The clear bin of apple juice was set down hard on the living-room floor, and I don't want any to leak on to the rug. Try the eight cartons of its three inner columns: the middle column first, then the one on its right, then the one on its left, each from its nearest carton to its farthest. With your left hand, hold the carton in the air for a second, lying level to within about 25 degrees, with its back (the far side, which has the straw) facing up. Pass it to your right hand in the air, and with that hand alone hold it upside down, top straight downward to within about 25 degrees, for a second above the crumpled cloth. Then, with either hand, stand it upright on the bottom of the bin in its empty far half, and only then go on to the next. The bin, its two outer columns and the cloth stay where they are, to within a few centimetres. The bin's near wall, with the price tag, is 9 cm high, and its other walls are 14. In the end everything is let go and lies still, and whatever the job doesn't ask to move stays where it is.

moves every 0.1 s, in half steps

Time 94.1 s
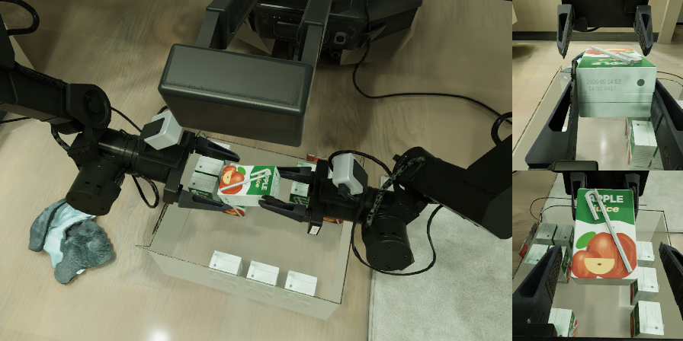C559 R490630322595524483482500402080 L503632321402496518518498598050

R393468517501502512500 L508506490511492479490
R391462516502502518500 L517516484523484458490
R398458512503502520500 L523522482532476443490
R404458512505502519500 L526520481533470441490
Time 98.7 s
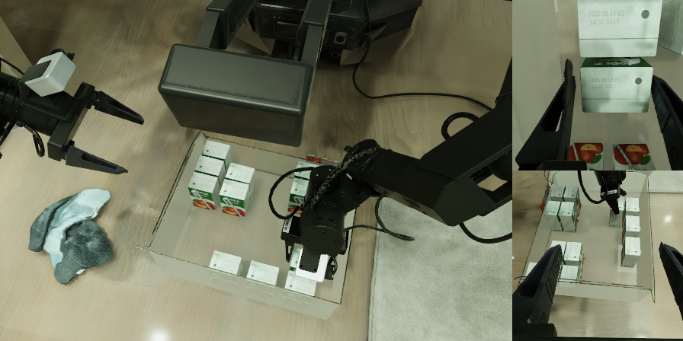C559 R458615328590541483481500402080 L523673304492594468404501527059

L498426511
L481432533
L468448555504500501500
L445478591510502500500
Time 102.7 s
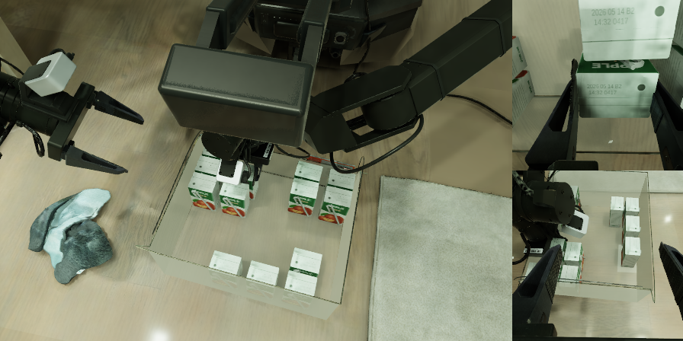C559 R458615328590541483481500402080 L494674351497599483404502528050

L492382494501504506490
L486364493501508512490
L495390481500524525490
L503418470501538539490
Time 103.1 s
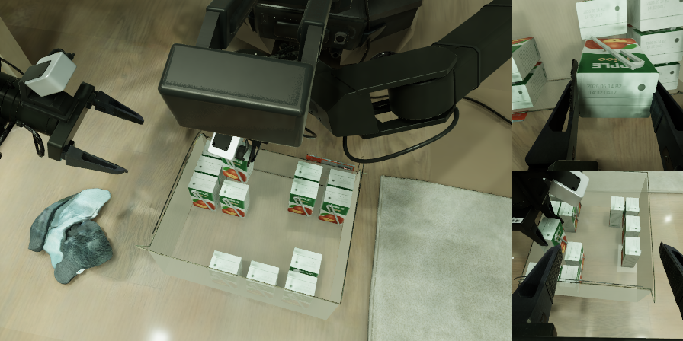C559 R458615328590541483481500402080 L492653349483597485409490541050

L515446458497546548490
L519460450494552553490
L523468449488552554490
L525468449484548555490
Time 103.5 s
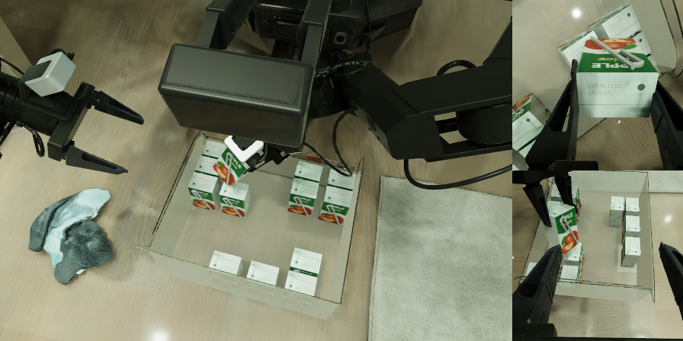C559 R458615328590541483481500402080 L494646342444583495440464572050

R510504498 L525468449478544556490
R520508497 L521466448475542559490
R544516496 L522468445471538560490
R562522494 L522468445469534561490
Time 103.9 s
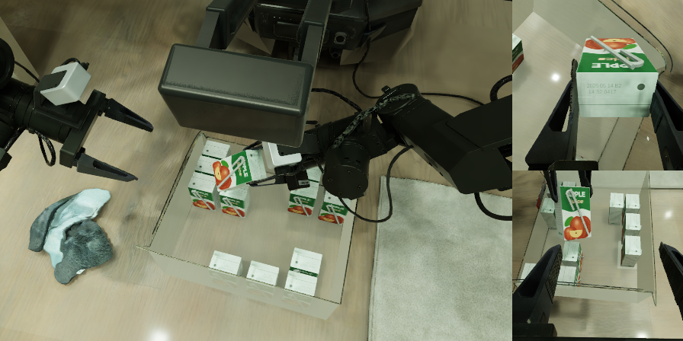C559 R462618326588543482481499402080 L497639333414551506483461591050

R574524493 L520468446465528562490
R579526496499498494500 L519470448464526564490
R580528498501498494500 L518470444462518565490
R575528497 L516472445463514562490
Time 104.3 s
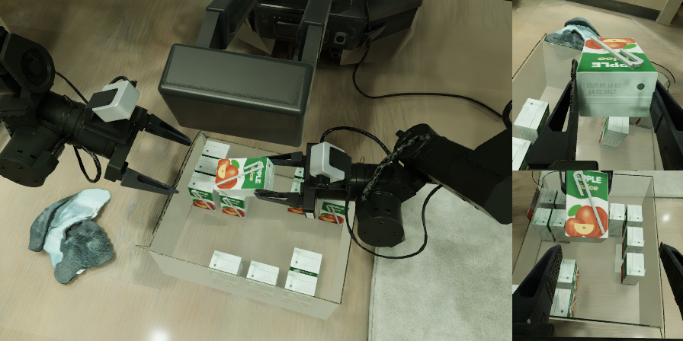C559 R476624324589543482481498402080 L501633324402511516514484598050

R557520499 L511480460472508546490
R541512499 L506488472481504531490
R520504499 L501490487490502517490
R511502502 L499494494494500508490
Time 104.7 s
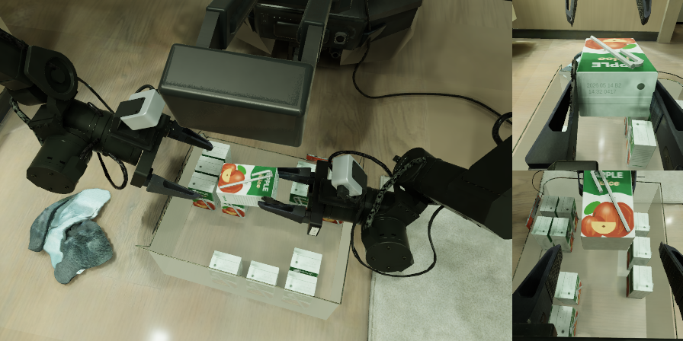C559 R482626324589541483481499402080 L502632320402496519519497598050

R504500501 L499492496
L497492497
L498492499
L498492499
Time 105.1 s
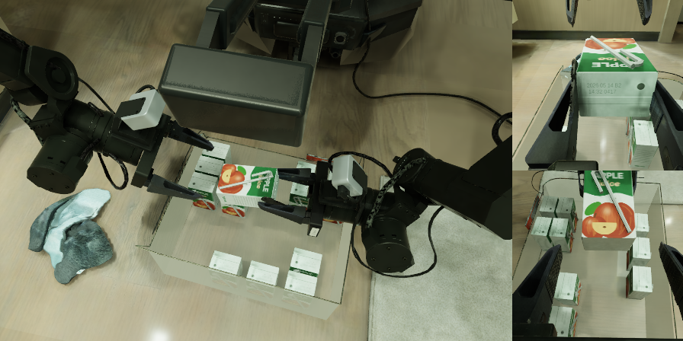C559 R482626324589541483481499402080 L502631320402495518519498598050

L498492499
L498494500
L498496500
hold
